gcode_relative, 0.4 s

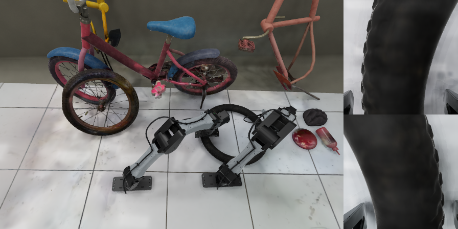R 267 -525 18, 20 2 -98, 2 -100 -2, 83. L 258 -175 25, 20 1 -98, 1 -100 0, 85. Camera -196 34 980, 53 -2 -85, -4 -100 0

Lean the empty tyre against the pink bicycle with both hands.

T1 G91 G1 X0.2 Y0.0 Z0.6 A0.1 B0.0 C0.0 S20.2
T2 G91 G1 X0.0 Y0.3 Z-0.5 A-0.3 B0.2 C0.2 S23.7
